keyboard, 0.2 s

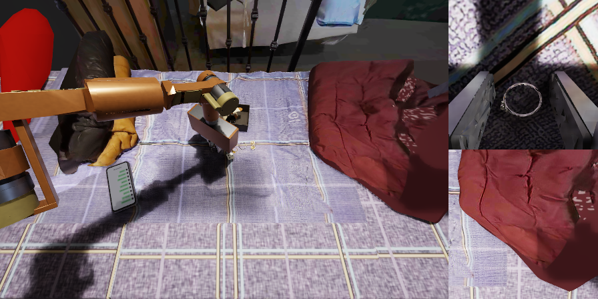R 462 259 258, 0 96 28, 100 -1 2, 84. L -31 563 295, 2 100 -4, 80 -4 -60, 27. Camera 586, 0 89 45, 100 0 0

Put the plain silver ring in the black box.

L> f1 x5
